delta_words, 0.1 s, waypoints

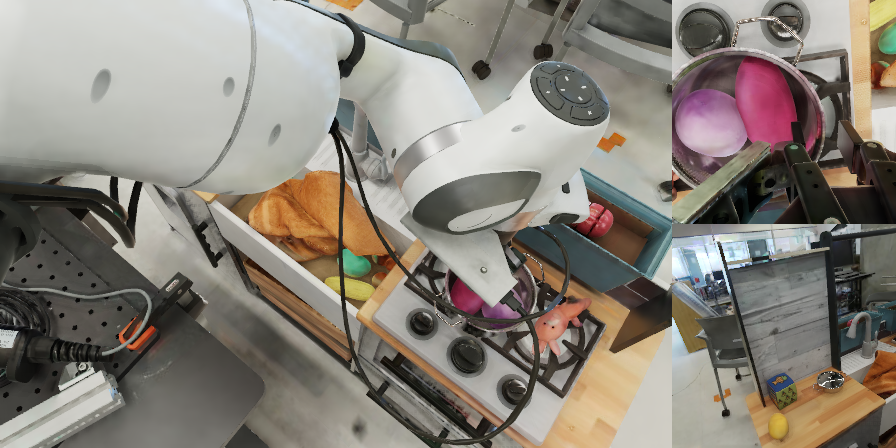R 179 651 273, -3 100 0, -69 -2 72, 31. Camera 766, 0 90 44, 100 0 0

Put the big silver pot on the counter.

R right 8 down 15 away 5 tipright 2 close 1
